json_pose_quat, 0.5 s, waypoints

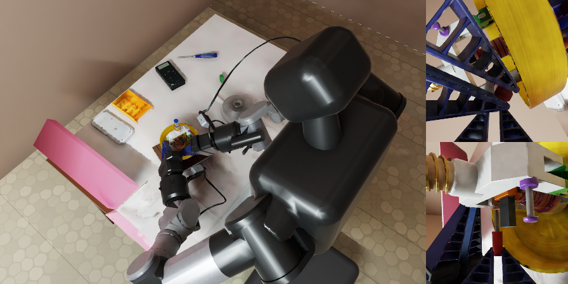R 398 51 116, 71 51 -48, -18 -53 -83, 10. L 456 60 133, 76 -63 -16, 14 40 -90, 13. Camera -42 415 1153, 32 -39 -86, -78 -62 -1
{"right": {"position": [0.398, 0.051, 0.116], "rotation": [0.409, -0.821, 0.260, -0.303], "gripper": 0.010}, "left": {"position": [0.456, 0.060, 0.133], "rotation": [0.388, -0.175, 0.743, -0.517], "gripper": 0.013}}

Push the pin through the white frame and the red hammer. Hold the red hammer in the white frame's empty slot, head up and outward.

{"right": {"position": [0.407, 0.050, 0.117], "rotation": [0.410, -0.820, 0.258, -0.304], "gripper": 0.000}, "left": {"gripper": 0.000}}
